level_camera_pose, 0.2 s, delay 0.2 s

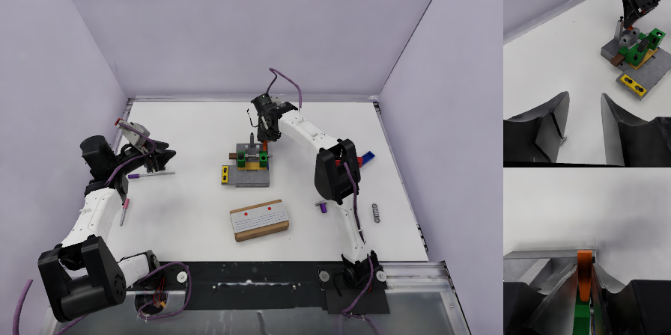R 59 785 596, -3 86 51, 100 6 -5, 14. L -252 645 450, 70 15 70, 71 0 -71, 38. Camera 853, 1 86 51, 100 -1 0
R515696399497586551600506495014 L437661362570515570571500429038

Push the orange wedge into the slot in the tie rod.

R517698399501587550600503493000 L437661362570515570571500429039
